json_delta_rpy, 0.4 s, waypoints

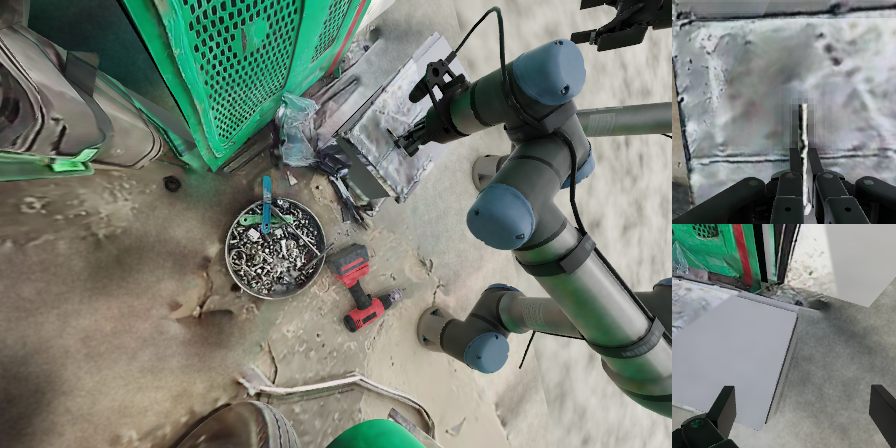R 368 -368 427, 49 1 -87, -1 -100 -1, 87. L 520 -53 227, 0 0 -100, -30 -95 0, 6. Camera 790 282 729, -37 -18 -91, -82 -39 41

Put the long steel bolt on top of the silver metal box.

{"left": {"position": {"x": -0.6, "y": -0.2, "z": -1.4}, "rotation": {"roll": 0.0, "pitch": 0.1, "yaw": 0.0}, "grip": 0.34}}
